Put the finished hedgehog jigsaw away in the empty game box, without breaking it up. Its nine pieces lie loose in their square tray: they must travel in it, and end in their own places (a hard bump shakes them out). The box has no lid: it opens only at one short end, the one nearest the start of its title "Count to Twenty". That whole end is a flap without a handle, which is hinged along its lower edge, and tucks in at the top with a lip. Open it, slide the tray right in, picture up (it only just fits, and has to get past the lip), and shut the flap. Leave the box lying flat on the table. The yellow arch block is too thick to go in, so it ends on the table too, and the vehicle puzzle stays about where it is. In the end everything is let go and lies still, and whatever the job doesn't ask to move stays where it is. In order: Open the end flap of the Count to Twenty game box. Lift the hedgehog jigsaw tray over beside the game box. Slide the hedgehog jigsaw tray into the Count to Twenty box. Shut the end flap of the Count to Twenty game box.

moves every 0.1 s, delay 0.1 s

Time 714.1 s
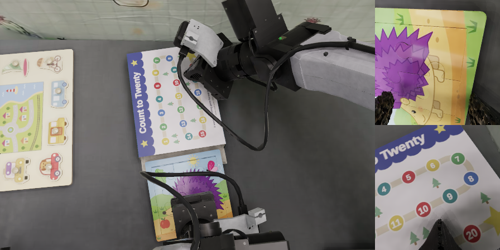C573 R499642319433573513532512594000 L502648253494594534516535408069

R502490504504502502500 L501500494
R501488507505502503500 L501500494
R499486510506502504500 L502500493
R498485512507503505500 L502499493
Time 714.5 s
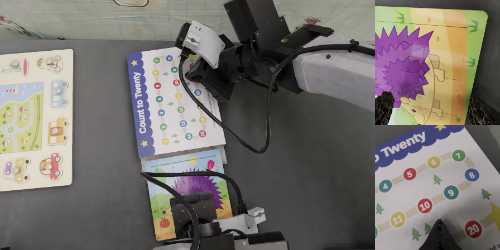C573 R499642319433573514532511594000 L502648253494594534517535408069

R497484514508503506500 L502499493
R495487517508503508500 L503499492
R494491520507502509500 L504499492
R490488527508502510500 L504499493497501499500
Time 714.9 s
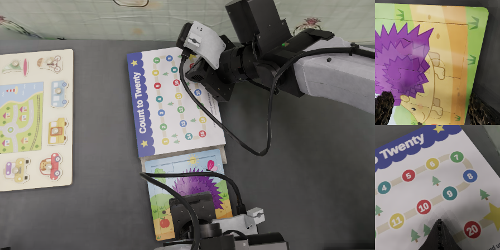C573 R499642319432571517534510594000 L501648253493594535517535408069

R485485533509501512500 L504500493497501499500
R484488534509500513500 L504500494497501499500
R484488535509500514500 L504500494497501499500
R489494528506500511500 L504500494497501499500
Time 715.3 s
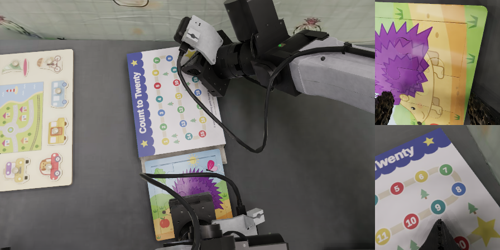C573 R497642324428567521534508594000 L501648253493594535517535408069

R493502521503500508500 L504500495497501499500
R496510513501500505500 L504500495497501499500
R499516508500500503500 L504500495497501499500
R501519505499500501500 L504500495497501499500
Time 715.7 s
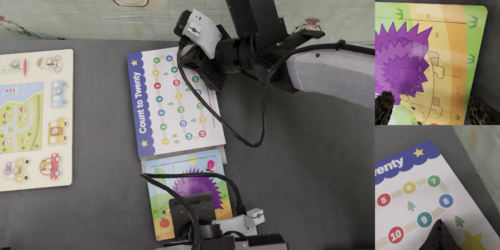C573 R495642327425563522534508594000 L501648253493594535517535408069

R504523503497501499500 L504500495497501499500
R506526501496501498500 L504500495497501499500
R507529500496501498500 L504500495497501499500
R508531499495501497500 L504500496
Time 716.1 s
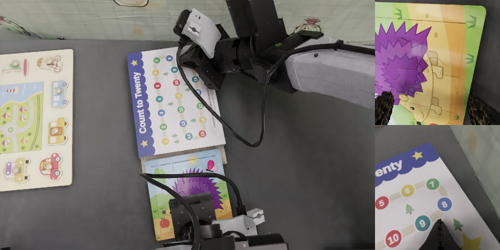C573 R495642327425562522534508594000 L501648253493594534517534408069

R509534497495501496500 L503500497
R510536496494501495500 L501500498
R510538495493502494500 L501501499
R511538495493502493500
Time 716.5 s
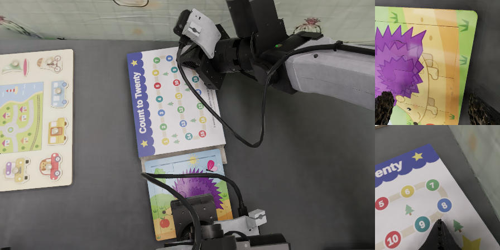C573 R495642327424561522534507594000 L502648252494595532517533407069

R511538496493502493500
R512538496493502494500
R512538496493502494500
R512538496493502494500
R512538496493502494500
R512538496493502494500
R512538496493502494500
R512538496493502494500
R512538496493502494500
R512538496493502494500
R514537493492501494500 L500502501498500499500
R516536491491501494500 L500505502496500498500
R516536490491501494500 L500505502496500498500
R516536488490501494500 L499507502495500498500
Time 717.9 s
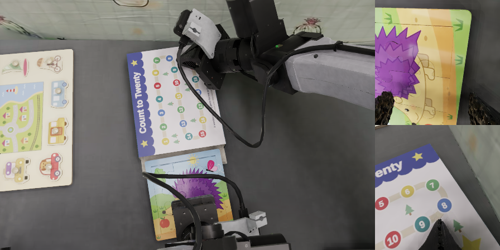C573 R495642327424561522533507594000 L502648251495595530515531406069

R518535487489501494500 L497508504494500499500
R516535488490501494500 L496508505494499499500
R514535489490501494500 L496507505494499499500
R514535489490501493500 L496506503495499499500
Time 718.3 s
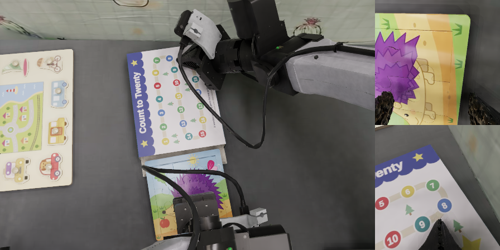C573 R495642327423560523533507594000 L503649252496596526514527405069

R514535490490501493500 L496506503497499500500
R514535490490501493500 L496505503
R514535490490501493500 L496505502
R514535489490501493500 L496505502
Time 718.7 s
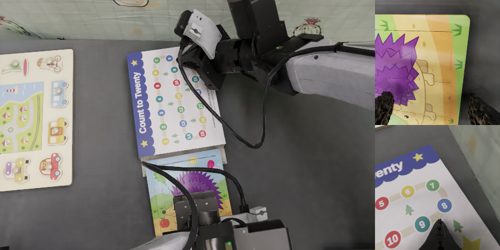C573 R495642327423560523533507594000 L503649252496597525514525404069

R514535490490501493500 L496505503
R515535490490501493500 L496505503
R514535490490501493500 L496505502
R514535490490501493500 L495500507
R514535489490501493500 L494494512
R514535490490501493500 L494495517500498499500
R514535490490501493500 L495496520
R515535490490501493500 L497497519500499497500
R515535490490501493500 L499498520501499497500
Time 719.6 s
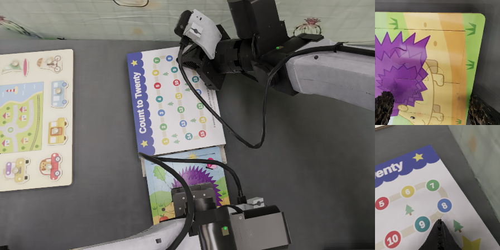C573 R495642327423560523533507594000 L501649256495597524514524404069

R514535490490501493500 L500498521501499496500
R514535489490501493500 L501497522501499496500
R514535490490501493500 L501495522501499496500
R514535490490501493500 L502493522501499496500
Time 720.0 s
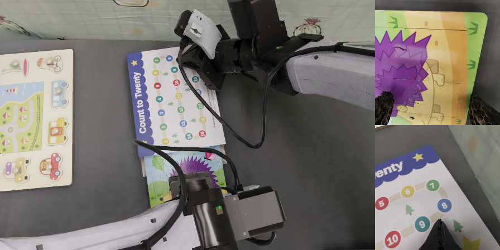C573 R495642327423560523533507594000 L501649260495597522514522404069

R515535490490501493500 L498489524503499497500
R514535490490501493500 L495484527504498498500
R514535489490501493500 L494481531505498498500
R514535489490501493500 L494479532505498498500
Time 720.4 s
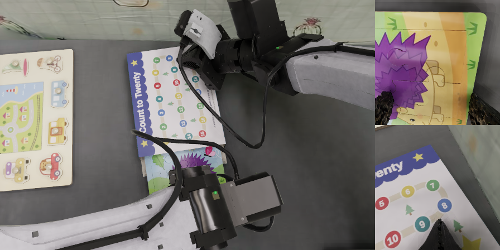C573 R495642327423560523533507594000 L501649262496598519514519403069

R514535489490501493500 L494480531506498498500
R515535490490501493500 L493482529505499499500
R515536490490501493500 L493485523504499500500
R514535489490501493500 L493486521503499500500
